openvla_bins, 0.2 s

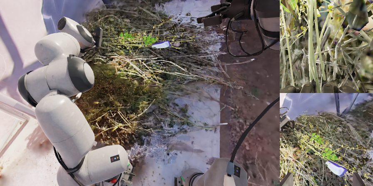R 261 -317 551, -52 -30 80, 73 -65 23, 89. L -279 -358 1009, 32 -3 95, -14 99 8, 11. Camera 923, -11 -44 -89

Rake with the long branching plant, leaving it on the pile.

128 128 128 128 128 128 255 126 140 122 125 128 131 0
